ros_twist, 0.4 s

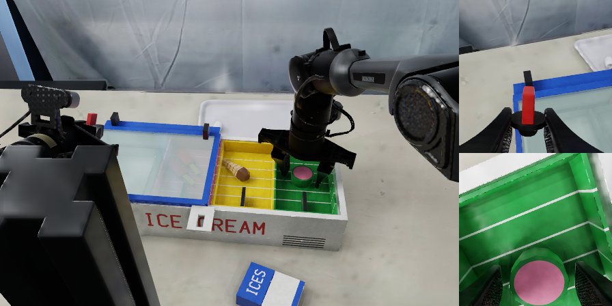R 372 -163 73, 8 -4 -100, -40 -92 1, 55. L 402 215 145, 90 -16 -40, -21 -97 -10, 25. Camera -157 -48 592, 75 2 -66, 3 -100 0

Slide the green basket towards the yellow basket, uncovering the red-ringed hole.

right_twist: {linear: {x: -0.042, y: 0.004, z: 0.103}, angular: {x: -0.01, y: -0.09, z: 0.19}}
right_gripper: {position: 0.022}
left_twist: {linear: {x: 0.000, y: 0.000, z: 0.000}, angular: {x: 0.00, y: 0.00, z: 0.00}}
left_gripper: {position: 0.014}
